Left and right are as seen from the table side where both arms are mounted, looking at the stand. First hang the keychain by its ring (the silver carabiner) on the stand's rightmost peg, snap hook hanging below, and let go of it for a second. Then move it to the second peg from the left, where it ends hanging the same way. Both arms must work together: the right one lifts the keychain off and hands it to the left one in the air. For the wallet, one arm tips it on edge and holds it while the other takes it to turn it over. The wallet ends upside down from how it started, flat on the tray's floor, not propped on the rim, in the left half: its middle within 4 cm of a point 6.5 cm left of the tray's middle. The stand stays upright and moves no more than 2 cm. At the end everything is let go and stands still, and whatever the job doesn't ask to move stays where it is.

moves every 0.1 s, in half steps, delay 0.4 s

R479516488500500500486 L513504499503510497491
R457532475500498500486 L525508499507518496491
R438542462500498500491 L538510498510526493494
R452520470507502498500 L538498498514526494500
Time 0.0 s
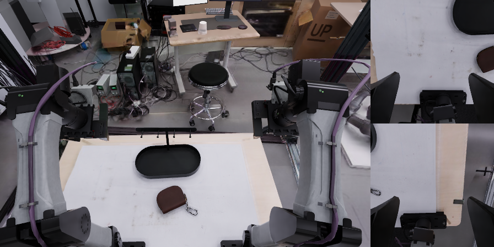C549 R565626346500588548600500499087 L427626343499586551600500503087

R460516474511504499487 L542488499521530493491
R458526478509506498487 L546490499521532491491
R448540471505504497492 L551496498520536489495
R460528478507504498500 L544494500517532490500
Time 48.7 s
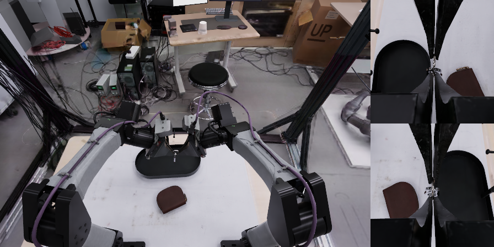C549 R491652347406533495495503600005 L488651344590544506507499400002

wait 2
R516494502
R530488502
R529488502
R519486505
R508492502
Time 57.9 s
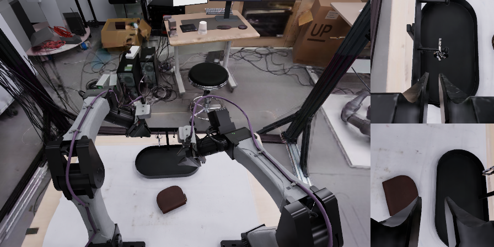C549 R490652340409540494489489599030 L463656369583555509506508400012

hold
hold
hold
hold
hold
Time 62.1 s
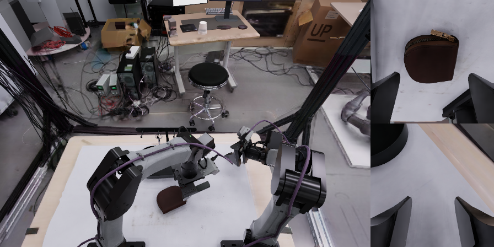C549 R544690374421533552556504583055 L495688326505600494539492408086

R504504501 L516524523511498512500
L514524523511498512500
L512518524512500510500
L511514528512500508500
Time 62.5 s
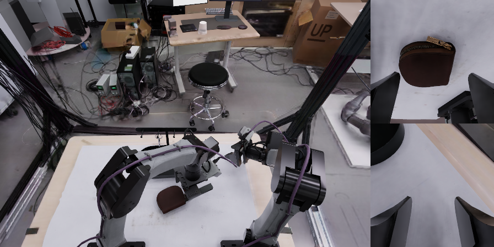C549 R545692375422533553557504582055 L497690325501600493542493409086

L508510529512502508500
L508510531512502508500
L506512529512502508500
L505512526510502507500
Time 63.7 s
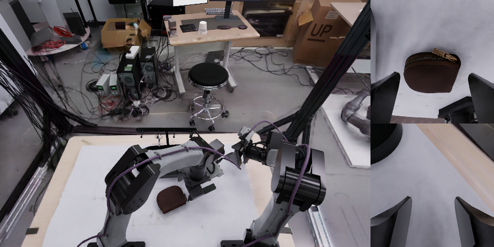C549 R546692375423534553558504581055 L499694327495600498543500410086

hold
L499520498
L497542495
L492556491
L485560487
L485546487
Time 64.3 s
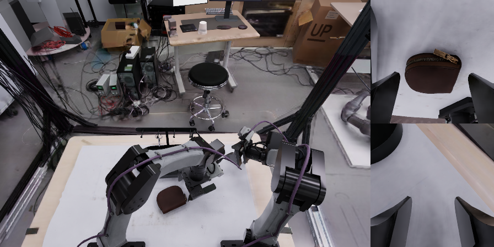C549 R546692375423534553558504581055 L499694328495600498543500410086

L484530489
L476520489
L476514489
L474506490
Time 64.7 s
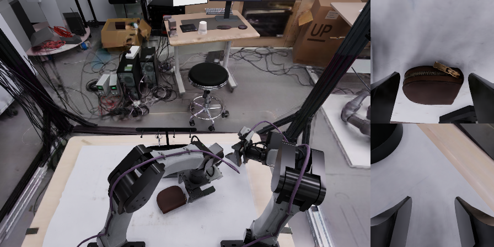C549 R546692375422534553558504581055 L499700327495600498543501410086

L477500493
L473498492
L467498491
L462498487
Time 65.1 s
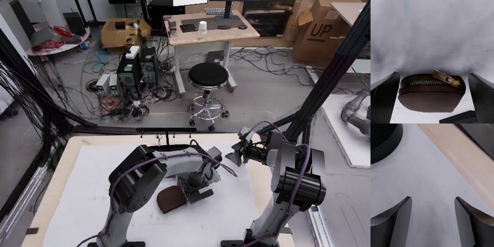C549 R546692375422534553558504581055 L498704326495600498543500410086

L462498487
L465496490
L473496492
L476496491
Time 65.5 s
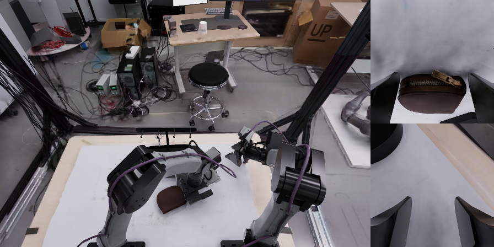C549 R546692375422534553558504581055 L497704326496600499542501409086

L476496491
L476496491
L481496493
L485496494
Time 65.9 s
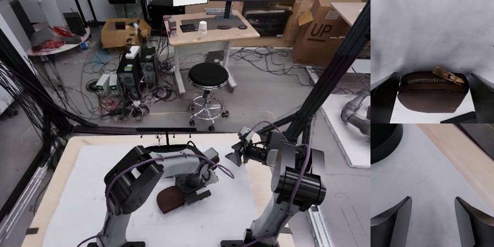C549 R546692375422534553558504581055 L496704326495600499542501409086

L488496497
L494496498
L501496498
L501496498
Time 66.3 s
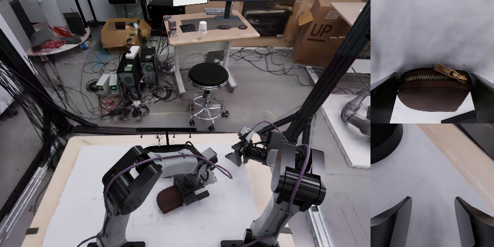C549 R546692375422534553558504581055 L494704325495600499542501409086

L501496498
L501496498
L501496498
L502496499
L502496499
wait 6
L500500500500498500460
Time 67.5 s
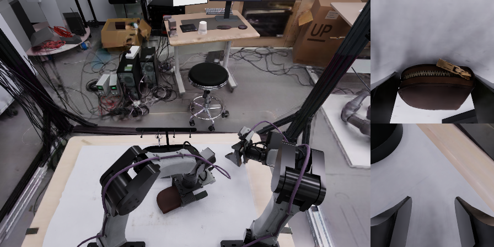C549 R546692375422534553558504581055 L492704325495600498542501409086

L500500500500498500460
L500500500500498500460
L500500500500498500460
L500500500500498500460
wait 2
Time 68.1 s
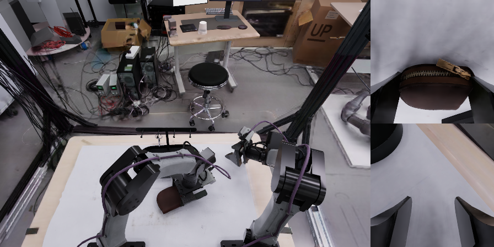C549 R546692375422534553558504581055 L492704325495600498542501409079

L502474501
L501450502
L511428513513496491490
L520414524526494480490
R485502473503496505500 L521422529531492478490
R472504446506492508500 L520434531533492478490
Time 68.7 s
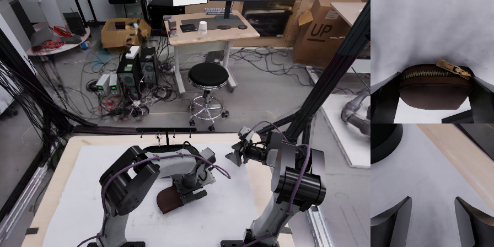C549 R546692375422534553558504581055 L492703325494600498542500409079

R463508427509488513500 L519456528530492483490
R457500419511488512500 L520468533530490483490
R457484425520488510500 L524470538532490482490
R459478432521490506500 L526470541535490481490
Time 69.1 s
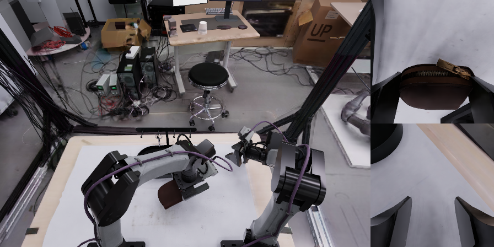C549 R545693374422534553558505582055 L495690327506600508544505411079

R456480429521490506500 L532466547538488476490
R454486427519492507500 L534464549541488474490
R458488434515492506500 L534468547536490475490
R470484460513494506500 L540466551540488470490
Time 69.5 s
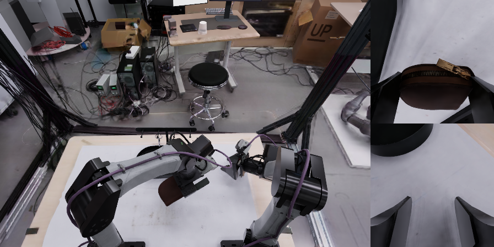C549 R539697361418529549554510584055 L496683329513597518549510413079

R483478487514494502500 L547462555545486465490
R489480495510496501500 L550460560548484462490
R488484492508496502500 L556452566552484457490
R488486490506496502500 L559452569553482453490
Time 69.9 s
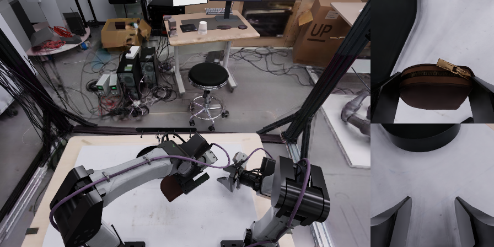C549 R534697350416525549552508585055 L497678332521593531554516417079

R488488490506496502500 L559454569552482450490
R489490488 L561452569552482448490
R492494491 L563450572553482446490
R495498495 L565448572554480443490
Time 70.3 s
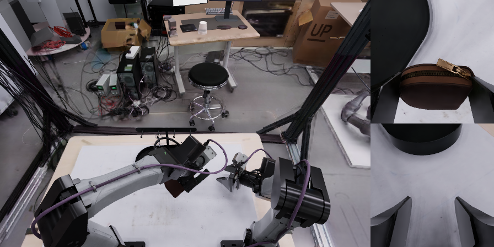C549 R534696350416523549552505585055 L500676336531583547561520423079

L565444571554480441490
L563442570555480439490
L563440570554480434490
L561444569552480434490
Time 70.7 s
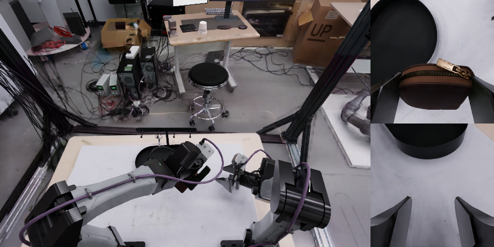C549 R533695349415522549550503586055 L503676341540568561569521431079

L560456567550482433490
L555462561550482433490
L553464555549484431490
L545474538537490442490
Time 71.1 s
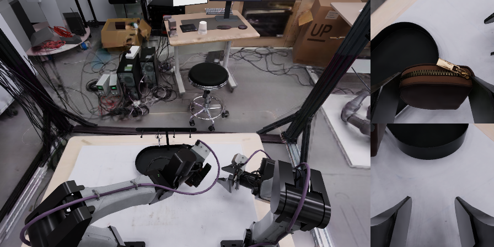C549 R532695349415522549550503586055 L508676347547548574578518440079

L538480521526494451490
L530484511519498462490
L526488503515500469490
L523494500512502474490
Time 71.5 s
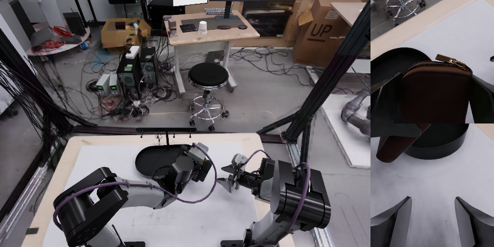C549 R532695348415522549550503586055 L512678356547524585586512450079

L520498497508502479490
L518498495505502481490
L516504494505502483490
L516510494505502483490
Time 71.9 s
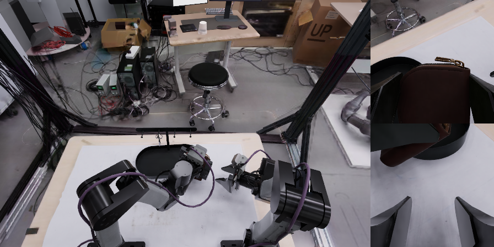C549 R532695348415522548550503586055 L514679358547513588588508452079

L517514492502502484490
L515512492502502486490
L513512489501502488490
L513510489499502487490
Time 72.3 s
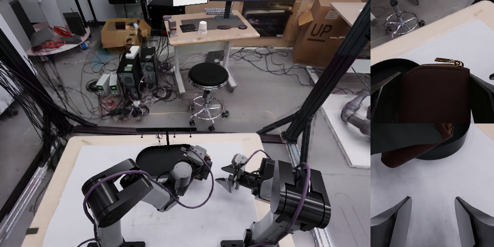C549 R532695348415522548550503586055 L515680359547510588588506452078

L513510489499502489490
L512510489499502489490
L512512489499502489490
L511510491500502492490
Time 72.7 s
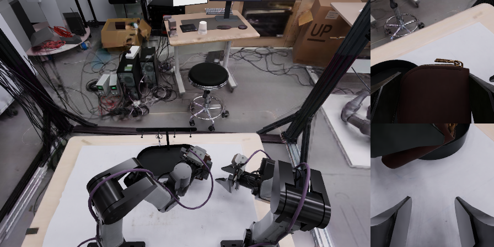C549 R532695348415522548550503586055 L515680359547508588588506453078

L507510491500502494490
L504508493
L501508496
L501508498
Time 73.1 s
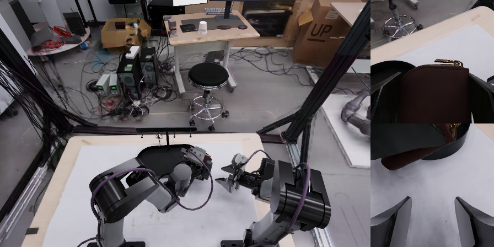C549 R532695348415522549550503586055 L516680359547506588588503453078

L499508498
L499508498
L499508498
L499506498
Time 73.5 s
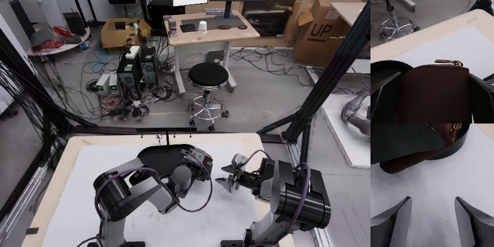C549 R532695348415522548550503586055 L517680358548504588588501452078

L499506498
L498506499
L498506499
L498506499
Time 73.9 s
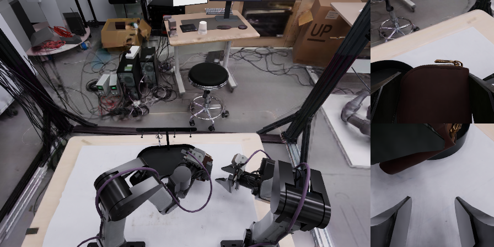C549 R532695348415522548550503586055 L517680358548504588588500452078

L498506499
L498506501
L498504501
L498504501
L498504501
L498504501
R531496507499510502500 L498490501
R561492513499522502500 L498476501
R578490518499528502500 L498464501
R585484522502530501500 L496464491495502505490
R585482522504530501500 L496468484490502506490
R588480527504528499500 L496470478491504504490
R592478528504530499500 L500470471489506503490
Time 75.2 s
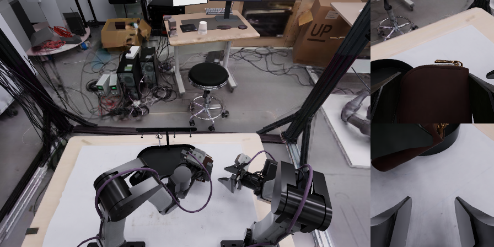C549 R537695349419522554556505582055 L517681357549506587587501451078

R593476531504530499500 L504468466489508501490
R592478528504530501500 L506468464487510501490
R566482523504520499500 L508472459485510502490
R542484520505512497500 L508476450480512505490
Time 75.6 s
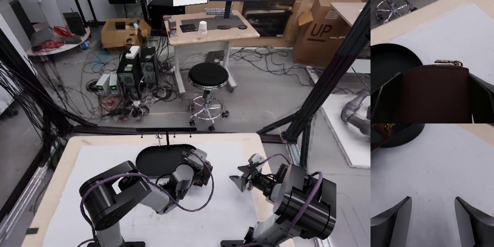C549 R551694351430522568570505571055 L515685353549521584586504449078

R524490517505506497500 L508482444476512506490
R520490516505504497500 L508488442473512509490
R519492514505504497500 L512486449473510509490
R519494514 L520476460477508506490
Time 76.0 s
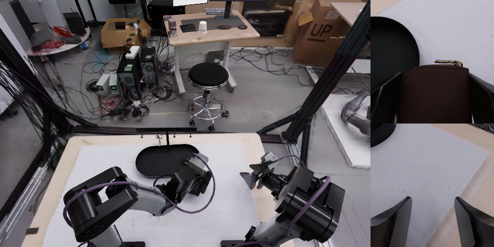C549 R561692353439521577579506561055 L514690345551537578583504444078

R518496511 L527458479488504499490
R514498510 L528466489496504491490
R507500504 L525476499501502488490
L526482503504502487490
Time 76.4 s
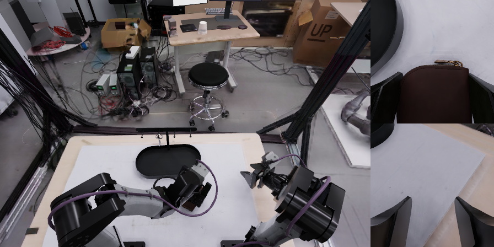C549 R562691354440521577580505560055 L510698333548560564579503438078

L526484503506502487490
L526488505506504487490
L526492505506504487490
L526496505506504487490
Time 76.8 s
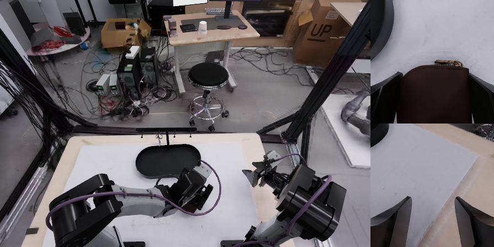C549 R564690355441520578580503560055 L511699330546565560578502438078

L526496505505504489490
L526500505505504489490
L524504505503504488490
L524504505503504488490
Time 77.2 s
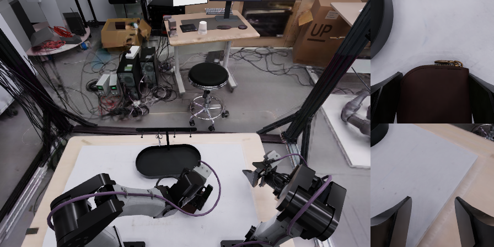C549 R564690355441520578580503559055 L511699330547564561579501438078

L522502504503504490514
L520502502502504492509
L520502502502504492508
L518492501502504492500
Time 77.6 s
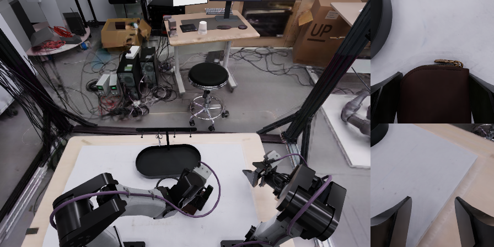C549 R564690355441520578580503559055 L511700330547563562579501438078

L515494500502504492500
L515494500502504494500
L515494500502504494500
L515494500502504494500
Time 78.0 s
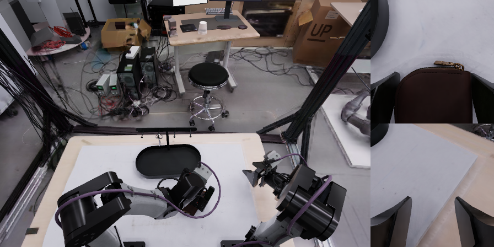C549 R564690355441520578580503559055 L512701331548562562579501438086

L515494500502504494500
L515494500502504494500
L515494500502504494500
L515494500502504494500
L515494500502504494500
L515494500502504494500
L515494500502504494500
L515494500502504494500
L509490505496500501500
L504488509491498508500
L505490512481498517500
L507490510470498525500
L508492509463498529500
L502494507460496530500
L496494505458494532500
L493494502458494532500
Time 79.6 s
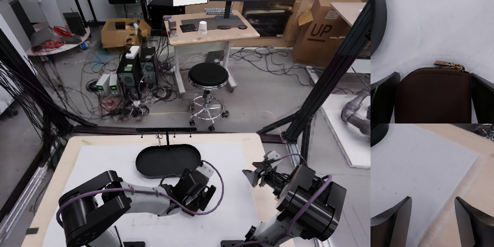C549 R564690355441520578580504559055 L513701331544569558579501438086

L490496499458494532500
L488496499458494532500
L487496496456494531500
L485496494456496531500
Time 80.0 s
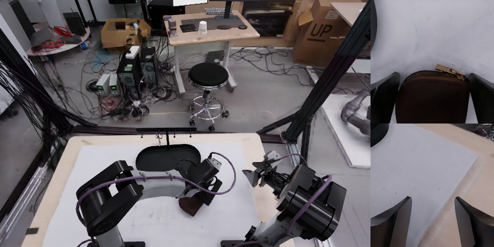C549 R564690355441520578580504559055 L515702331530586541580501439086

L484498491456496531500
L480500488455498533500
L477500485466500526500
L473500480474500518500
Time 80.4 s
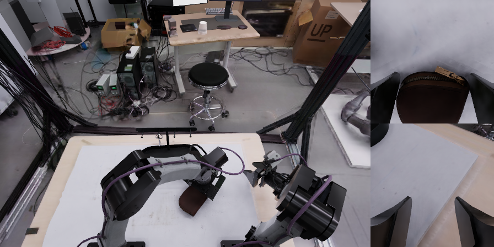C549 R564690355441520578580504559055 L515703332514597521581501442086

L473498480484502512500
L479498488489502509500
L486498498495502505500
L491498504
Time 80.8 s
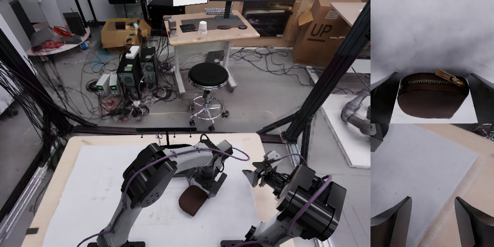C549 R564690355441520578580504559055 L514704331501600503582501443086

L492498506
L492498506
L494498507
L496498507
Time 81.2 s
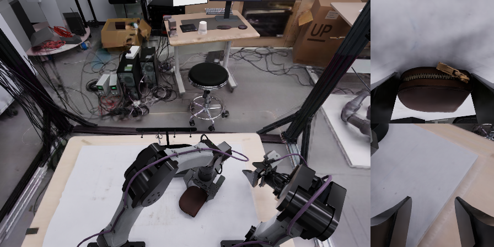C549 R564690355441520578580504559055 L512704328497600497583501444086

L498498508
L500498508
L500498508
L502498509
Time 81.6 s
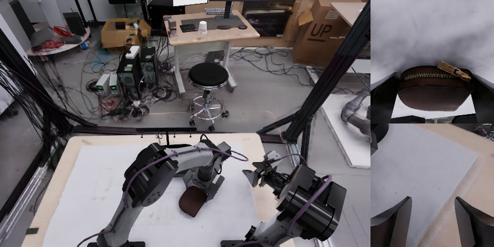C549 R564690355441520578580504559055 L511704328497600496583501444086

L502498507
L505498505
L505498505
L505498505
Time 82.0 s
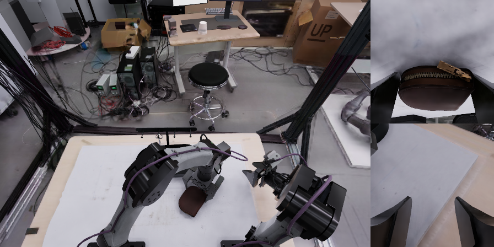C549 R564690355441520578580504559055 L511704328496600496582501443086

L505498505502500499460
L505498505502500499460
L505498504502500499460
L505498504502500499460
L505498504502500499460
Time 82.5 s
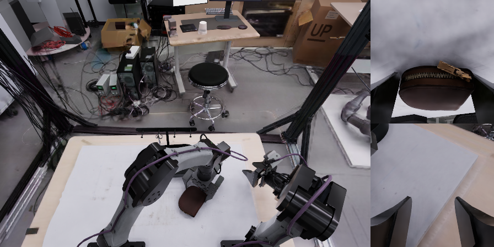C549 R564690355441520578580504559055 L511704328496600495582501443082

L505498504
L505498504
R470508496498490499500 L505476504
R440514491498480499500 L505456504
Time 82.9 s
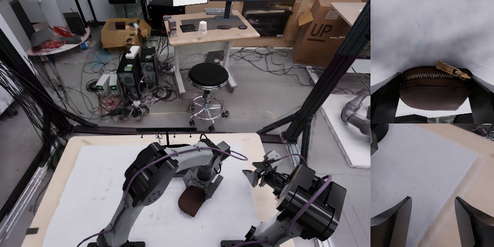C549 R564690355441520578580504559055 L511704328496600495582501443078

R434516490498478499500 L504450501
R421524484498474499500 L501438504509502492490
R415530478498472499500 L502426509517504484490
R427526477498476499500 L502426509518504482490
R456516485501486496500 L511412520527506472490
R484506491504494495500 L518412530535506466490
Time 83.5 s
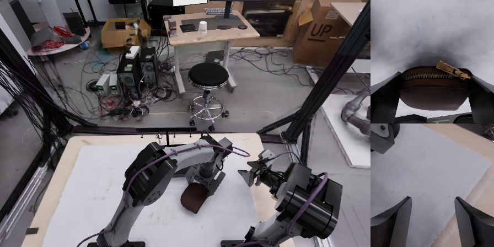C549 R558691355435520573575504566055 L513701331498600498582500443078

R490506491 L523416538540508463490
R490506491 L531414546545508459490
R490506491 L535418552547506457490
R490506491 L539420555550506456490
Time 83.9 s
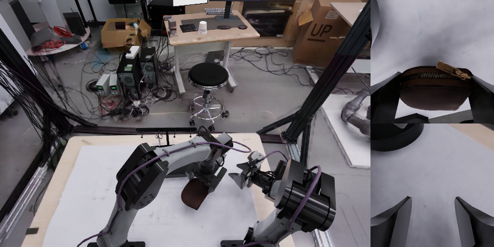C549 R549694354427521565568506573055 L514692333505600505581499441078

R490504491 L540424557551506454490
R493502494 L543426560553506453490
L545428563555504451490
L548426564558504450490
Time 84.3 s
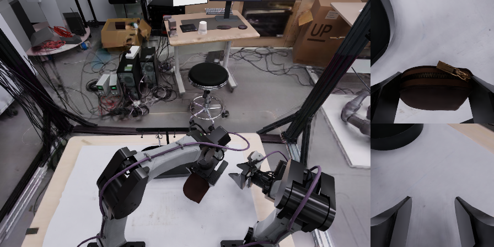C549 R548694353427522565567505574055 L516683337520596521578497438078

L552426567558504448490
L555422570561502447490
L555422570561502445490
R501496502 L555418570564500443490
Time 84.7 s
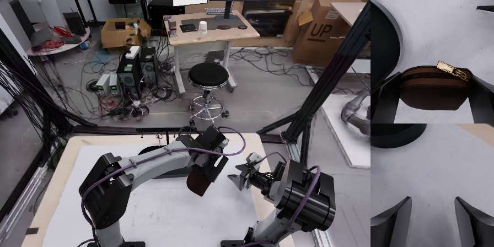C549 R547695352427522564567505574055 L519679342535586537576497435078

L555418570566500442490
L556412572569500441490
L556410572569498439490
L554416572569498439490
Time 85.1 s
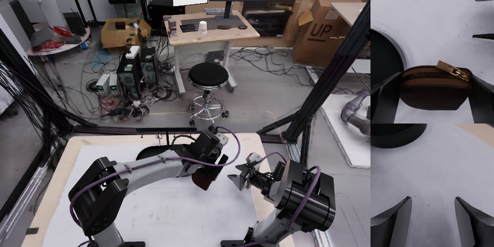C549 R547695352427522564567505574055 L523680348548571551574498433078

L551434569567496440490
L543448562566496444490
L532450547555496451490
L522448533543496458490
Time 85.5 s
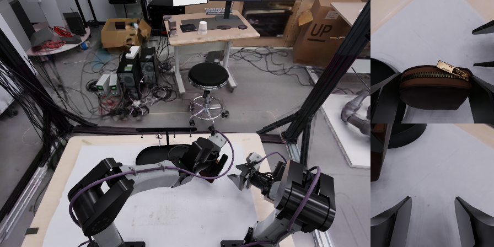C549 R547695352427522564567504574055 L528679355560548564574500432078

L511458520532498469490
L503470511523498477490
L499478504518500482490
L496486501513500485490
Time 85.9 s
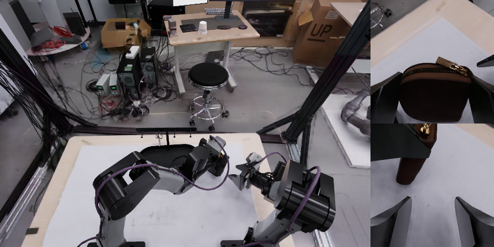C549 R547695352427522564567504574055 L534682362565523573574501433078

L494486498510500488490
L494492498509500490490
L495500496507500491490
L493504496507500491490
